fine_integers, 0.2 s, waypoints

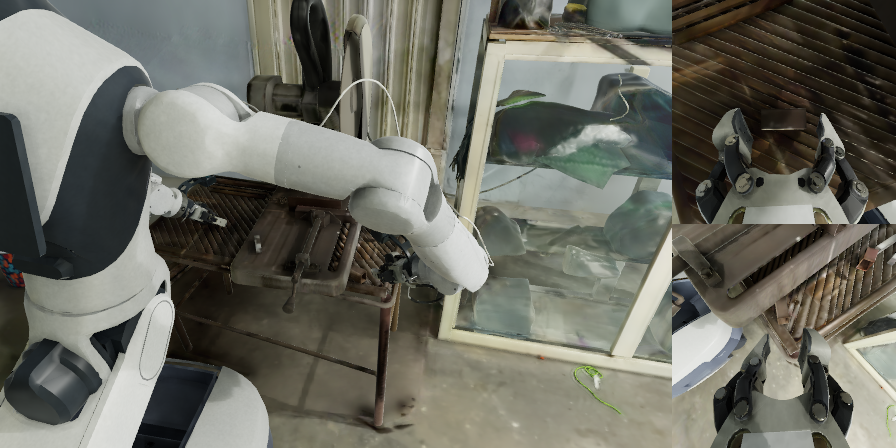R 288 -487 75, 53 66 -54, 78 -62 0, 39. L 490 44 21, 68 -30 -67, -40 -92 1, 92. Camera -541 -567 749, 81 18 -55, 22 -98 -1
28819,-48745,7517,-21951,-10574,-12069,3892,48955,4442,2100,26638,-5555,11828,9187

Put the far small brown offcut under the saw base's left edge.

28821,-48746,7516,-21953,-10588,-12088,4008,48927,4470,2073,26686,-5464,11850,5140
